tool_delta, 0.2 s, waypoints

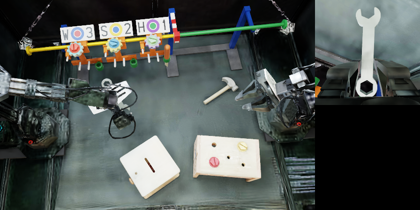R 245 743 304, -77 63 -13, 62 68 -40, 37. L -180 881 400, -4 89 45, -86 19 -47, 21. Camera 1003, -2 93 37, 100 2 0

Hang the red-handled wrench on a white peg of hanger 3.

R500500500500500500501 L472523495504479513479
